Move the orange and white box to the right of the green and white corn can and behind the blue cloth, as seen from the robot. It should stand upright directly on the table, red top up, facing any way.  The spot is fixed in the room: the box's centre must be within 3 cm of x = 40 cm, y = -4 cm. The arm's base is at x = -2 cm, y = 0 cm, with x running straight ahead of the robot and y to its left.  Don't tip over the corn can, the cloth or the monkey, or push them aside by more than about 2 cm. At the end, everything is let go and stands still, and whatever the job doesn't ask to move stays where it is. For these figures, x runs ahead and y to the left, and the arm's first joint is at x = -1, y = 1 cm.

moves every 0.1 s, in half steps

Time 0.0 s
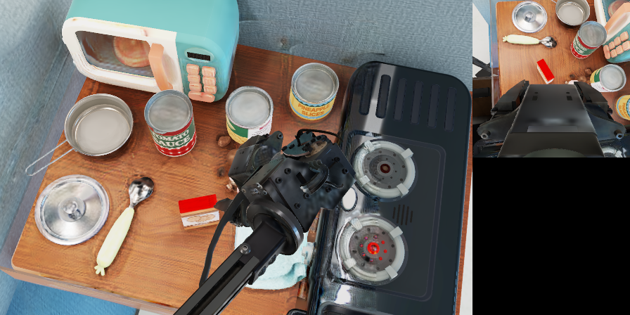C566 R499645308454586524466508406051

R487514501498490489500
R482532507494482478500
R472538508493476474500
R469540510495474474500
R472540508495474474500
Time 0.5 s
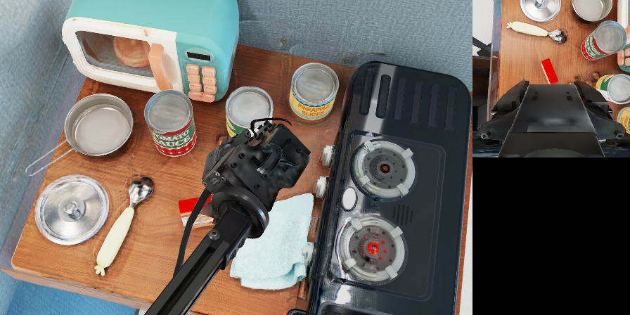C566 R494652309465593514483508402051

R472542508495476473500
R474542507495476474500
R480538506494478478500
R488530508497484483500
R493528505497488485500
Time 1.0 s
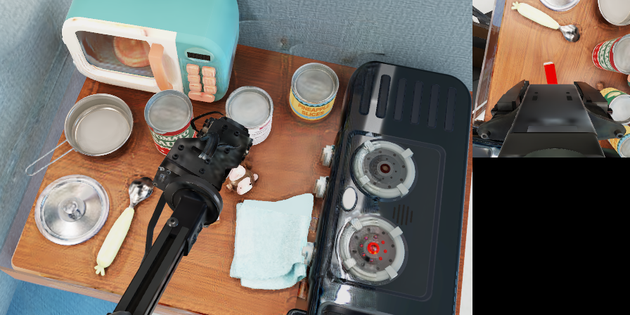C566 R488658310480598507503507400051

R498528502495488485500
R499526504497490487500
R499524504499492487500
R502518502498494489500
R502520500497490487500
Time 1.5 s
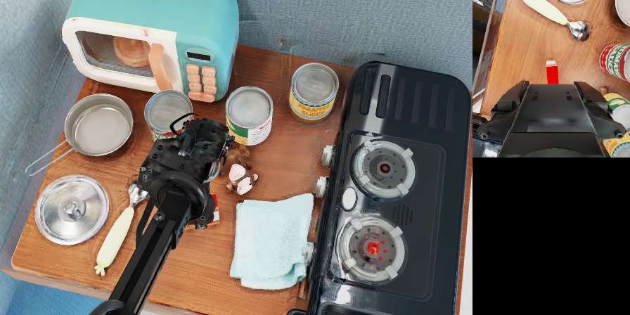C566 R487663310488599503512504401051

R504522503498486481500
R504522503495486483500
R502514502498492491500
R504508503
R504506503
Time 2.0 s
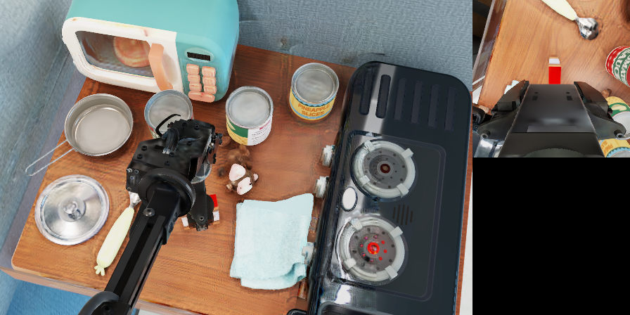C566 R487665310497600499521500402051

R504506503
R505506503
R505506503
R504504501
R502504500
hold
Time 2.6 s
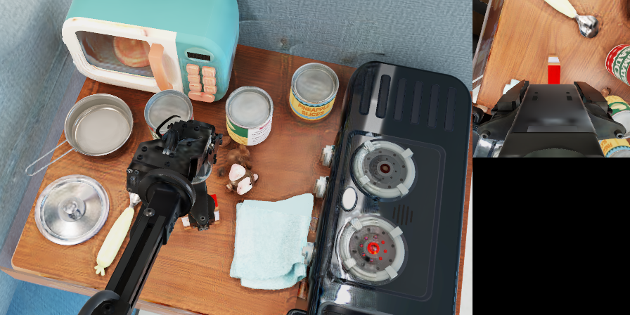C566 R487666310498600500521501402051

hold
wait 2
R500516500
R500528502
R500524500
R498520500
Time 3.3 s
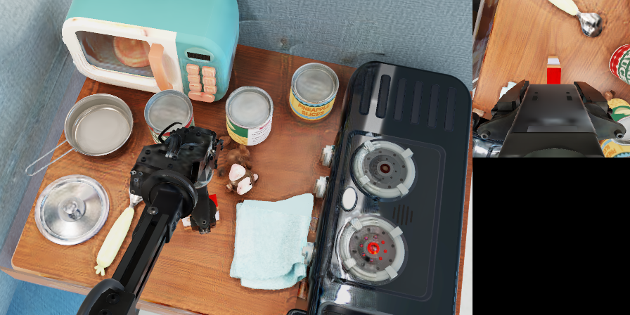C566 R487670310498600500521501402051

R498520500
R498520500
R498516500
R498510500
R498510500
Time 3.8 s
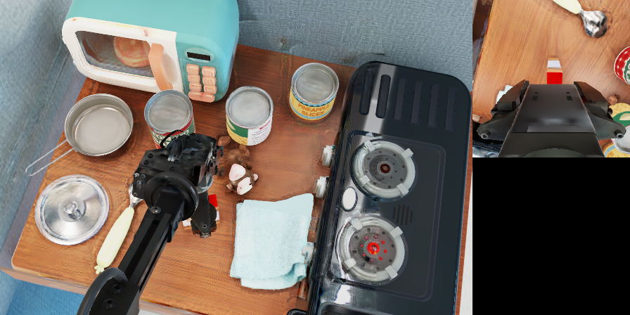C566 R487674310499600500521500402051

R498514500
R500516498
R500510500500500500460
R498504500500500500460
R498500500500500500470
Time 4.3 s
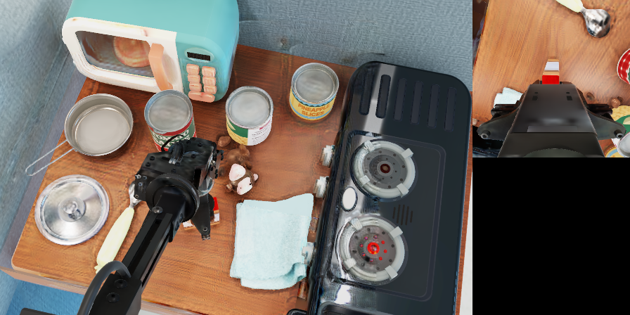C566 R487676310499600500521500402018

R500498502500500500489
R500500500500500500492
R500500500500500500492
R500500500500500500492
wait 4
R502480502
R503460505
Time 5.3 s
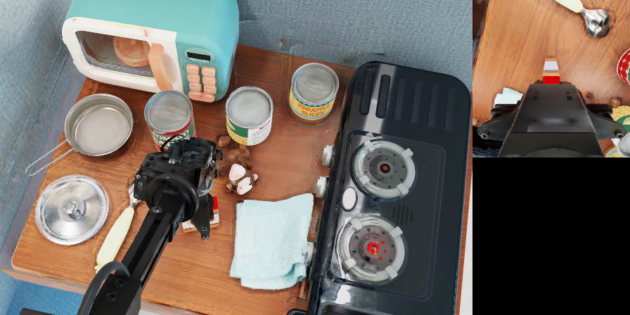C566 R487676310498600499521500402017

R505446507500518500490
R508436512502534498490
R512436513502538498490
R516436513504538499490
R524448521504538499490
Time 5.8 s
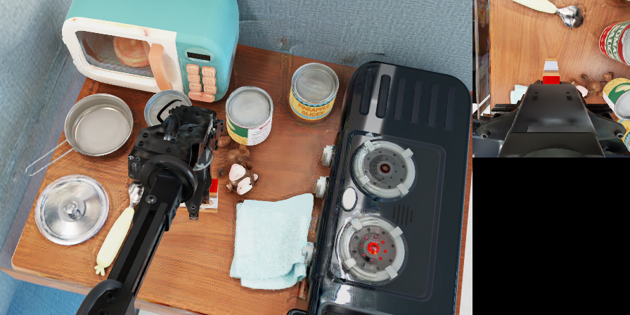C566 R488664313498600499495499400017

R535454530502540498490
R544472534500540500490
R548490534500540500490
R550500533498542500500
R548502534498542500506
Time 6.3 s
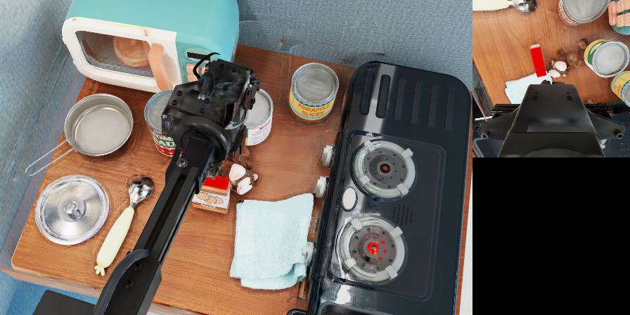C566 R498657323499600502457501410002

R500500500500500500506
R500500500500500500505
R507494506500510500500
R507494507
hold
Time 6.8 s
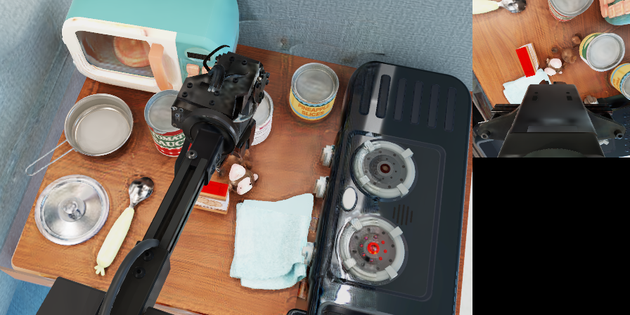C566 R500657324499600501453501412005

hold
hold
R488510487500492500540
R476520479500484500540
R471524474500480500532
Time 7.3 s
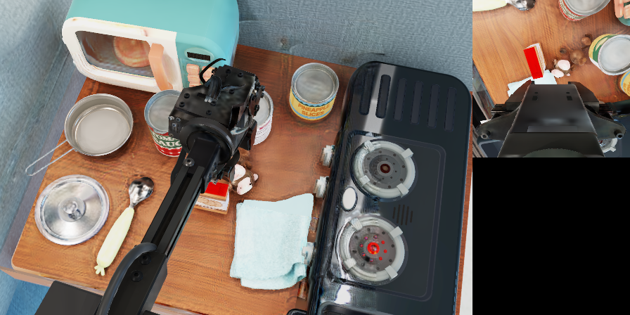C566 R497661321498600499457498410042

R469514481502480500513
R477510485502484500505
R482510490502486498500
R486510491502486498500
R487510493502486500500
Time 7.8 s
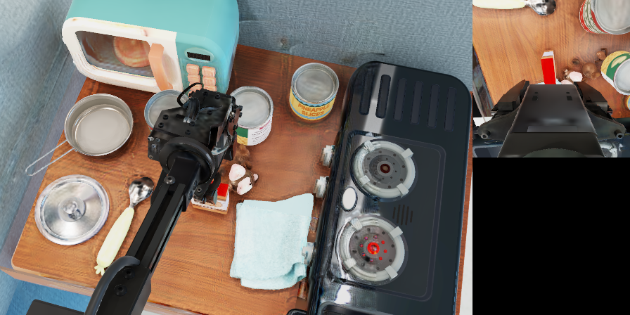C566 R492664317498600499468498405051

R489508494502490500500
R493504496502492500500
R494506499502488500500
R496510501502484500500
R496510499502486500500
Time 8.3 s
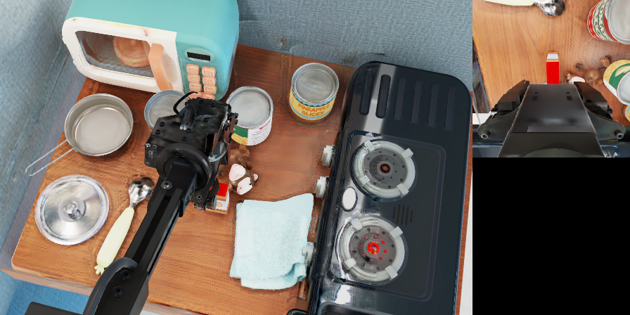C566 R492666316499600499476499403051

R496506499502492500500
R496502501
hold
hold
hold
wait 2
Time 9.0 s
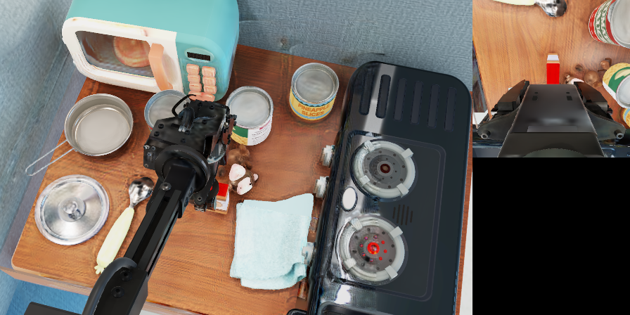C566 R491667316499600500480499402051

hold
hold
R498514498
R496526497
R496520497
R498520500
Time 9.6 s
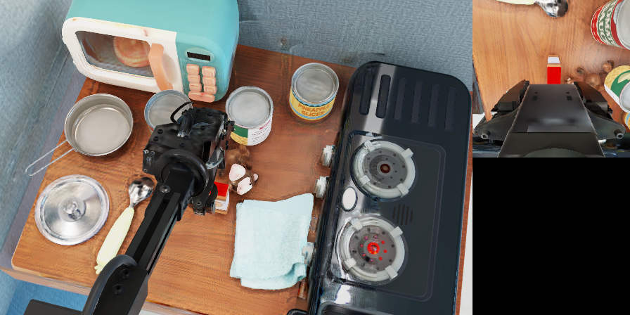C566 R491670316499600501480501402051

R500520500
R500520498
R500518498
R500512498
R500512500
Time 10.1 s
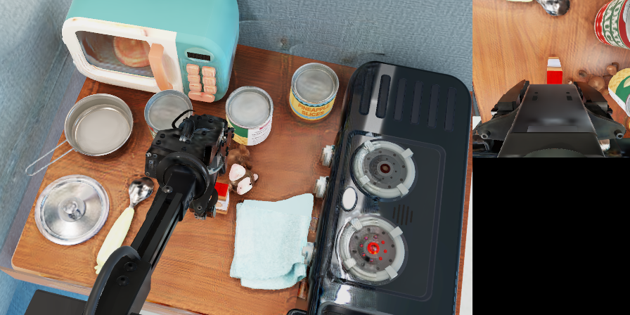C566 R491674316499600500480500402051

R498514500
R500516498
R498510500498498500460
R500504500500498500460
R500502500500500502471
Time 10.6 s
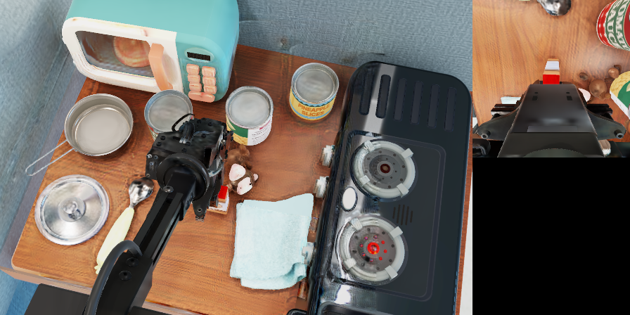C566 R491676316499600501481500402017

R500502500498502502489
R500502498500502500492
R500502500500502500492
R500502498498500502492
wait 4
R502482500
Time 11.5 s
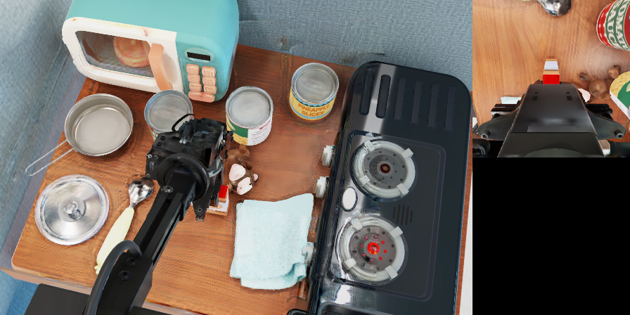C566 R491676316500600501481501402017

R502460502
R502446502502516498490
R501434506504530499490
R506428509504534499490
R512432513503534496490
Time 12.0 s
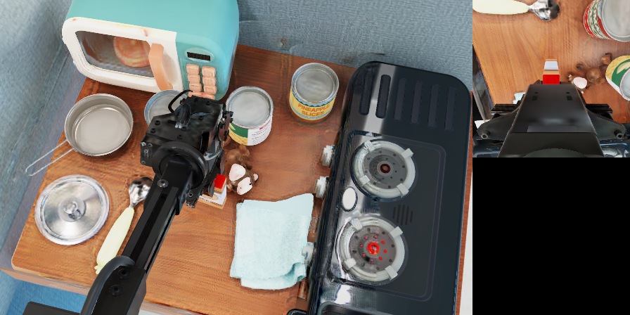C566 R490666317498600498466498406017

R524444521505536497490
R539456528504536499490
R551474531502538498490
R555492532500538498490
R555498532498538500490
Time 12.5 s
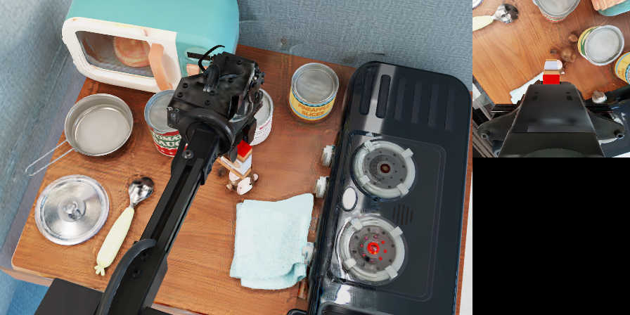C566 R499657325499600502439501421017

R555498532498538500490
R553506531500538500490
R551514531500538500490
R540532523498536500490
R530546514498536500490
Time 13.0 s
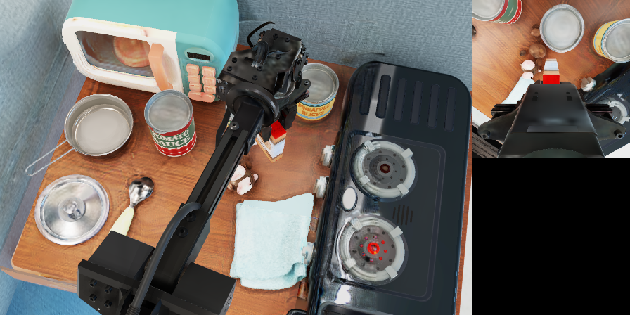C566 R511662333499600499415499448017

R515550505500534500490
R507542504502530498490
R504532499502524498490
R504524499502512500490
R502522498
